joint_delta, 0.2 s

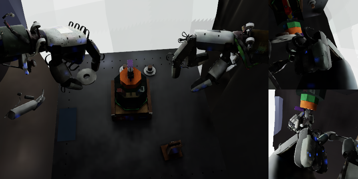R joints -16 -71 106 -74 71 54, 441 -111 222, -72 70 -4, -68 -71 -17, 34, tips 40 101 67, 43 41 73, 23 74 2, 36 73 -13, 47 71 -29. L joints 0 -68 104 115 -53 -64, 505 127 193, -52 -57 -64, 78 -62 -7, 47, tips 33 -108 79, 31 -33 81, 25 -73 17, 41 -70 5, 56 -67 -8. Camera 160 47 690, 50 -6 -86, -13 -99 0

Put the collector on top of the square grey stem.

R500500500500500500506t500500500i500501500 L450429547524462478453t500500500i500501500
